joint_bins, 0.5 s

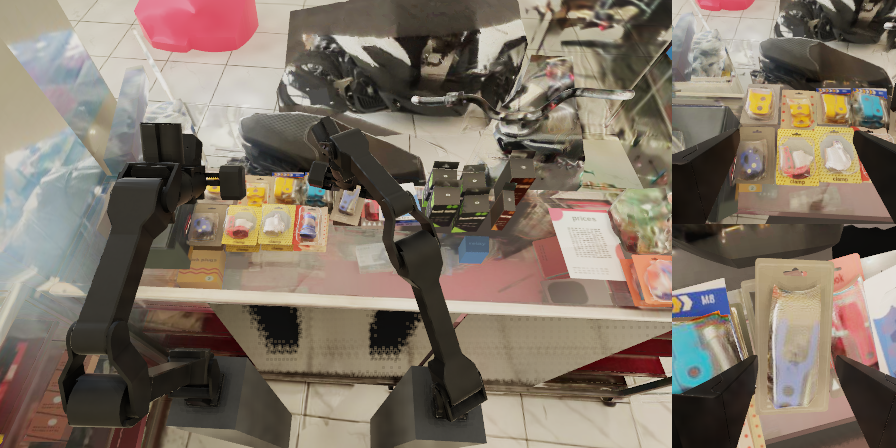R joints 29 140 131 -68 15 42, 480 -32 82, 32 -11 -94, -25 -97 3, 55. L joints 1 70 73 -45 1 0, 349 256 274, 74 1 -68, 2 -100 1, 86. Camera -124 -20 852, 54 2 -84, 5 -100 1

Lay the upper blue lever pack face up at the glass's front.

125 134 117 146 127 125 169 128 128 128 128 128 128 255
